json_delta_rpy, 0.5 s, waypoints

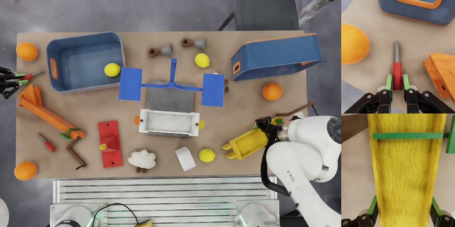R 394 -372 35, -10 19 -98, -91 -41 1, 77. L 636 569 22, 29 -57 -77, -89 -45 0, 16. Camera 460 -8 931, 3 -2 -100, -1 -100 2

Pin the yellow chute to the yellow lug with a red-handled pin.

{"right": {"position": {"x": 24.2, "y": 44.6, "z": 117.4}, "rotation": {"roll": -1.2, "pitch": -0.3, "yaw": -18.1}, "grip": 0.45}, "left": {"position": {"x": -27.8, "y": -13.9, "z": 115.8}, "rotation": {"roll": 5.9, "pitch": 19.7, "yaw": 5.5}, "grip": 0.00}}
